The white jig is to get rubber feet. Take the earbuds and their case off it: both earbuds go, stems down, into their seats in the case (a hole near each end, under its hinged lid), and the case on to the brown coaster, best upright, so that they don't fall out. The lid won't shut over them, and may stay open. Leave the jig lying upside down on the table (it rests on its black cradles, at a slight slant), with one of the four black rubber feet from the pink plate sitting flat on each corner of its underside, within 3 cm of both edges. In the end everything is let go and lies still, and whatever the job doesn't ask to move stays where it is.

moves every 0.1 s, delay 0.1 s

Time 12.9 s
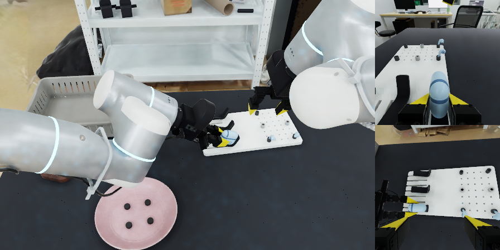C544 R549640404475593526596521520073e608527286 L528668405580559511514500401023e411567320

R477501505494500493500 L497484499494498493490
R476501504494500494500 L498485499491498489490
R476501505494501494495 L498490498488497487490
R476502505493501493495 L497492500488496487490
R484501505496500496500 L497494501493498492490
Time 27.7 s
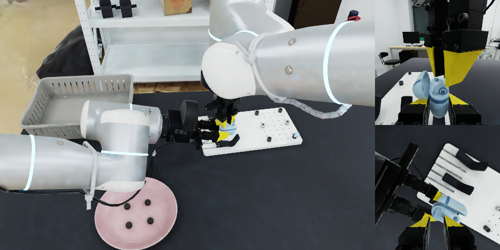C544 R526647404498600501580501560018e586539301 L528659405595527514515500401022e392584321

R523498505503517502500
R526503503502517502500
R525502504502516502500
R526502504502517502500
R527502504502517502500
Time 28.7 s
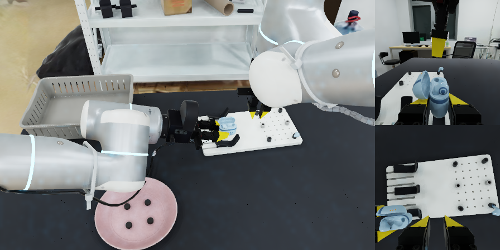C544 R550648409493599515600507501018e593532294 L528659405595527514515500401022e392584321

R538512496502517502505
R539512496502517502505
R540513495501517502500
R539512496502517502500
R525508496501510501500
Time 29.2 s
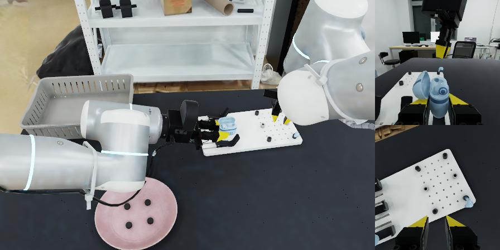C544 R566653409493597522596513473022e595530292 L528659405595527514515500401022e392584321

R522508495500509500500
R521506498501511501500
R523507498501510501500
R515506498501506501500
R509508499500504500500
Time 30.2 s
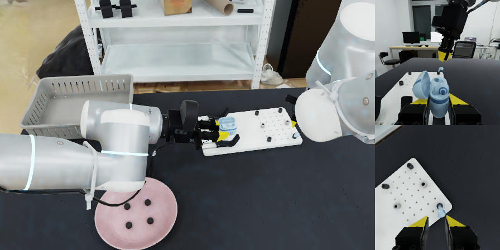C544 R579659409495596526587517454022e593531293 L528659405595527514515500401022e392584321

R505507499
R505507500500502500500
R505507500
R503505499
R502502499
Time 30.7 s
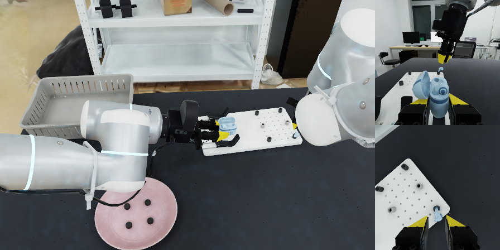C544 R581662409496596527586517451022e592532294 L528659405595527514515500401022e392584321

hold
hold
R500509501
R500517504
R500519504
R499515504
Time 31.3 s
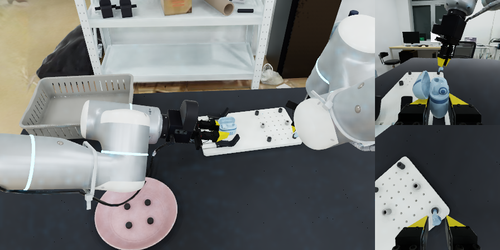C544 R581667410496596526586517451022e592534297 L528659405595527514515500401022e392584321

R498510503
R499507502
R499504502500501500488
R499501502500501501488
R499499501500500500494
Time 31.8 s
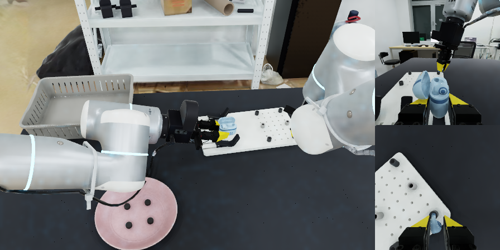C544 R581670410496596526585517451016e591536299 L528659405595527514515500401022e392584321

hold
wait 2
R500495500500500500506
R500490499
R494476500499499500500
R488466500498498500500
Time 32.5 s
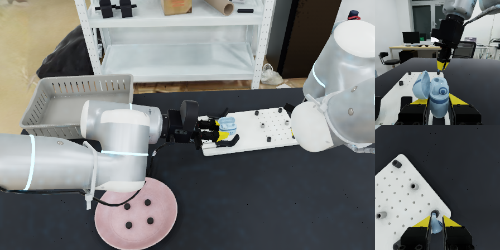C544 R580668410496597525585516450014e591535298 L528659405595527514515500401022e392584321

R475465503498497500500
R467472502496496500500
R466480501496496499500
R466480503497496499500
R464481500496496499500
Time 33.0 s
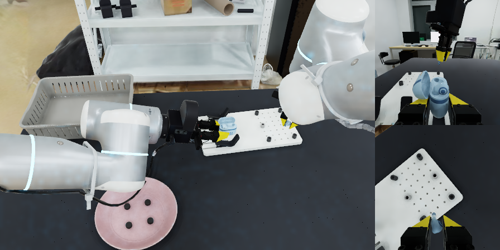C544 R569656408497599516588510453014e591532294 L528659405595527514515500401022e392584321

R465481501496496500500
R465481501496496500500
R464481501496496500500
R466482501496496500500
R465483501496496500500
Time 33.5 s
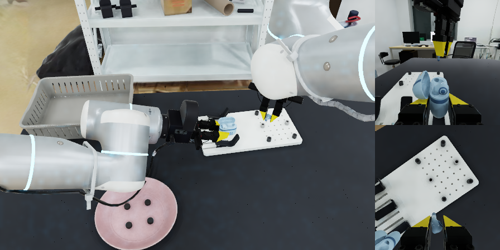C544 R554648407498600506591504458014e586532294 L528659405595527514515500401022e392584321

R464484500496496500500
R465486500497497500500
R467491500
R472496499
R477499497
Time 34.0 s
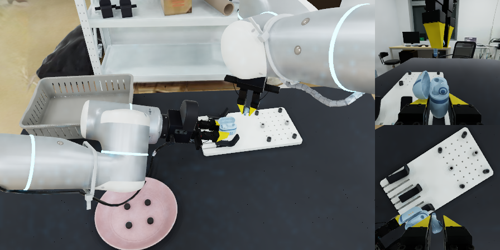C544 R538643406499600501592501462014e581535295 L528659405595527514515500401022e392584321

R481498497
R484498497500499500500
R487499498
R494502499
R499505500
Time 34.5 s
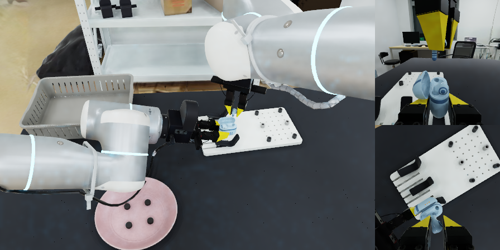C544 R531642405499600501593501463014e577536295 L528659405595527514515500401022e392584321

R502506500
R503507499
R503508499
R503508500
R503506500
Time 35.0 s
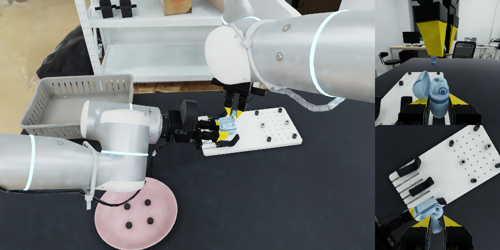C544 R531645405499600501593502463014e577536296 L528659405595527514515500401022e392584321

R502504499
R501502499
hold
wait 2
R499502499
R498503497
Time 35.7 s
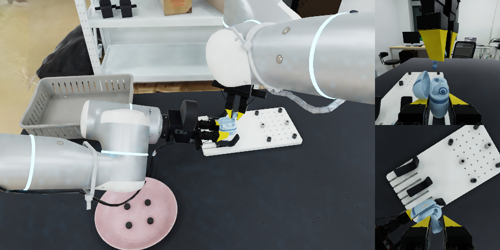C544 R532646405499600501593501463014e577537296 L528659405595527514515500401022e392584321

R497504496
R496504495
R498505497
R500506499
R501506499
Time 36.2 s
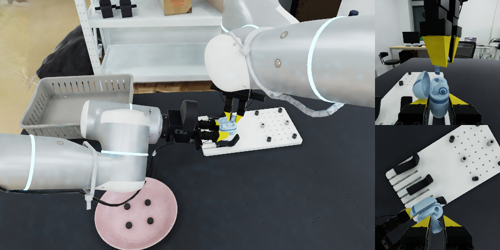C544 R531647404499600501593501463014e576537296 L528659405595527514515500401022e392584321

R501506499
R500507499
R500506500
R500506499
R500506499
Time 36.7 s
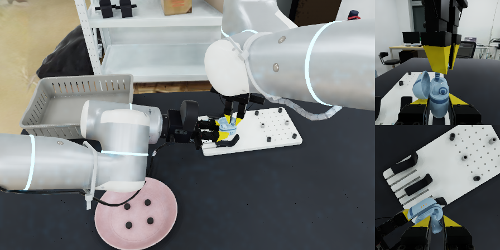C544 R531650404499600501593501463014e576537297 L528659405595527514515500401022e392584321

R500505499
R500506499
R500507500
R500506499
R500504499
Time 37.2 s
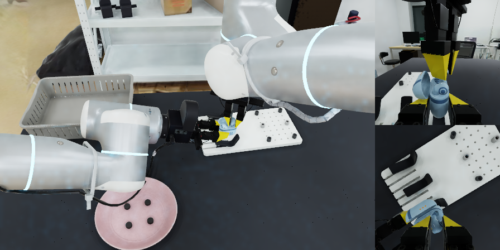C544 R531652404499600501593501463014e576538297 L528659405595527514515501401022e392584321

hold
hold
hold
hold
R500501500499500500514
R500500500499500500505
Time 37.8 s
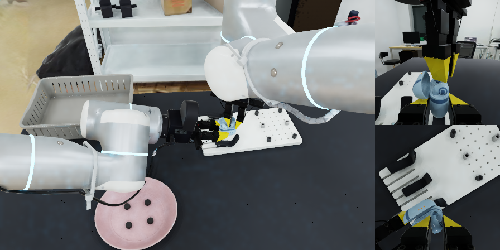C544 R531653404499600500593501463017e575538297 L528659405595527514515501401022e392584321

hold
hold
hold
hold
hold
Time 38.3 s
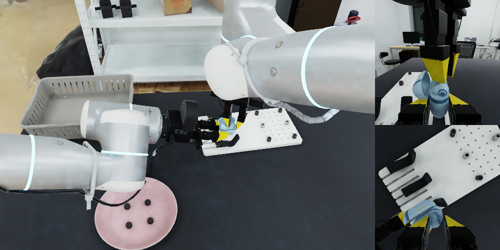C544 R531653404499600500593501463019e576538297 L528659405595527514515501401022e392584321

R500487499
R500474499
R498477506501506500500 L485500498
R498489510502511500500 L470500496
R501500509501511500500 L459503497
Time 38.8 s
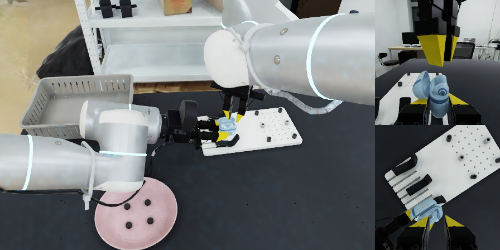C544 R531646405499600500589501455019e576537296 L525658404596526513513501401022e389583319

R502502508500512500505 L455504498
R502500509500513500505 L457503496
R502500509500512499500 L458503496
R502501509500512499500 L458503496
R501501510501512500500 L457503496499498501490
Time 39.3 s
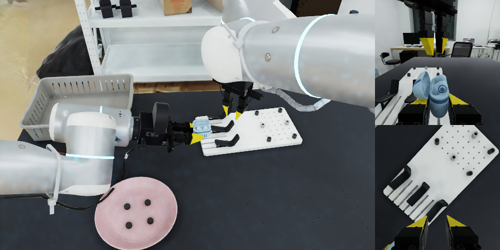C544 R531646408499600500577500436024e572539298 L507658402595527513514501401022e378578312

R502501510501512500500 L458503496
R503501509500512499507 L458503496
R502501509500512499507 L457503496
R501500510500512500500 L457504496
R502500509500512500500 L457504496
